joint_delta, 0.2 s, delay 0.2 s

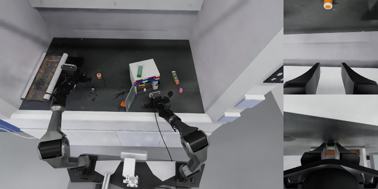R joints 29 102 -55 50 -6 -44, 426 -95 19, 74 29 -61, -35 94 2, 18. L joints 14 88 -76 -44 25 49, 469 337 225, 91 -10 -41, 10 99 0, 37. Camera -86 -37 940, 51 2 -86, 6 -100 1

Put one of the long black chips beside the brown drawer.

R501500504495493506482 L500500500500500500501
